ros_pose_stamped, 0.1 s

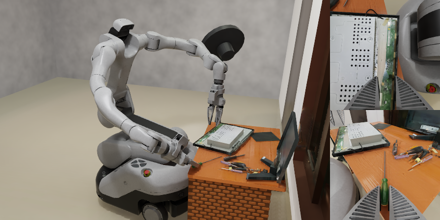R 436 -232 21, 31 74 -60, 92 -39 -1, 17. L 359 175 82, 1 -19 -98, -100 -3 0, 35. Base. Camera 1047 -1579 847, -47 81 -34, 86 51 0
right_pose: {position: {x: 0.4358, y: -0.2320, z: 0.0209}, orientation: {x: -0.748, y: -0.491, z: -0.371, w: 0.248}}
right_gripper: {position: 0.0175}
left_pose: {position: {x: 0.3591, y: 0.1751, z: 0.0825}, orientation: {x: 0.716, y: -0.692, z: 0.070, w: 0.068}}
left_gripper: {position: 0.0354}
base: {forward: 0.0000, left: 0.0000, turn_left: 0.000}

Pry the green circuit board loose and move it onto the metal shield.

right_pose: {position: {x: 0.4382, y: -0.2362, z: 0.0209}, orientation: {x: -0.748, y: -0.490, z: -0.374, w: 0.245}}
right_gripper: {position: 0.0357}
left_pose: {position: {x: 0.3510, y: 0.1563, z: 0.0755}, orientation: {x: 0.701, y: -0.709, z: 0.052, w: 0.062}}
left_gripper: {position: 0.0370}
base: {forward: 0.0000, left: 0.0000, turn_left: 0.001}
